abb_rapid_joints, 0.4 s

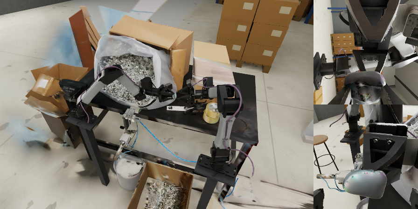R joints 26 102 61 -3 -76 -38, 267 -132 217, -28 95 -16, 96 28 -7, 79. L joints -54 135 78 69 40 -99, 261 -90 203, -8 -98 16, 3 16 99, 25. Camera -636 -385 977, 68 31 -67, 41 -91 0
T_ROB_R: MoveAbsJ [26.4,101.7,61.3,-2.8,-76.5,-38.4], vmax, fine, tool0;
T_ROB_R: g_MoveTo 79.3;
T_ROB_L: MoveAbsJ [-53.8,135.4,78.3,69.4,40.2,-99.1], vmax, fine, tool0;
T_ROB_L: g_MoveTo 24.7;

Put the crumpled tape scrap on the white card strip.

T_ROB_R: MoveAbsJ [30.7,103.5,58.9,9.9,-73.1,-28.3], vmax, fine, tool0;
T_ROB_R: g_MoveTo 79.9;
T_ROB_L: MoveAbsJ [-54.0,135.3,77.9,69.1,39.6,-98.9], vmax, fine, tool0;
T_ROB_L: g_MoveTo 13.3;
